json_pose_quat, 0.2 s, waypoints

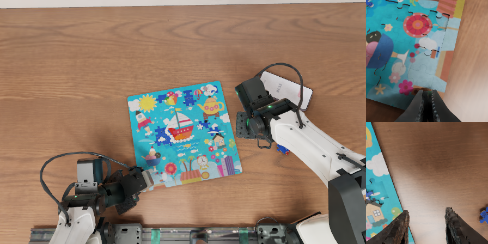R 292 -152 71, 23 -5 -97, -9 -100 3, 35. L 138 157 20, 28 -60 -75, -90 -43 1, 0. Camera 27 30 890, 33 1 -95, 0 -100 -2
{"right": {"position": [0.292, -0.152, 0.071], "rotation": [0.022, 0.992, -0.042, 0.116], "gripper": 0.035}, "left": {"position": [0.138, 0.157, 0.020], "rotation": [0.191, 0.793, -0.496, 0.297], "gripper": 0.000}}

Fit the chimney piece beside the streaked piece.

{"right": {"position": [0.276, -0.196, 0.071], "rotation": [0.026, 0.991, -0.066, 0.112], "gripper": 0.036}, "left": {"position": [0.128, 0.162, 0.010], "rotation": [0.185, 0.807, -0.494, 0.266]}}
